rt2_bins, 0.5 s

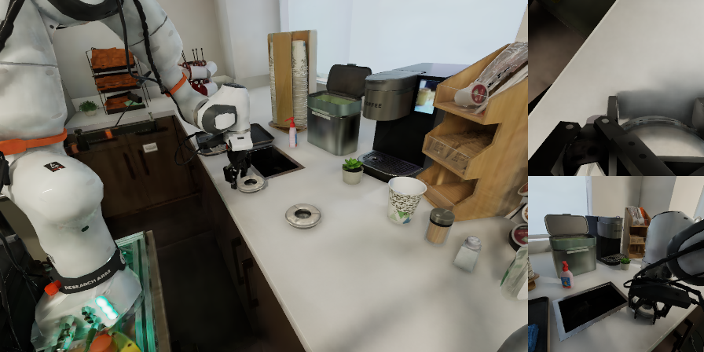R 429 234 9, -8 9 -99, 81 59 -1, 60. Camera 202 -547 484, 34 80 -49, 90 -43 -9

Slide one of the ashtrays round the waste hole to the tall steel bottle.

0 126 113 129 128 128 158 81
